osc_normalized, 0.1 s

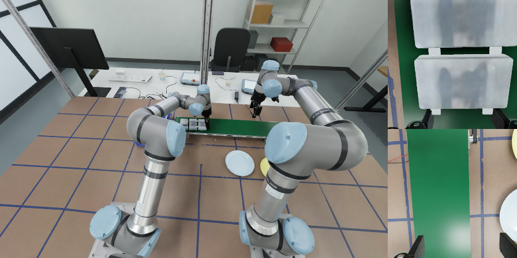R 637 -306 256, 0 0 -100, -100 2 0, 87. L 678 -41 82, 1 -17 -99, 100 5 0, 72. Camera -115 29 936, 66 3 -75, 6 -100 2

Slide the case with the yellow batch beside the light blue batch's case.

[0.000, 0.000, 0.000, 0.000, 0.000, 0.000, -1.00, 0.001, -0.014, 0.018, 0.000, 0.000, 0.000, -0.65]
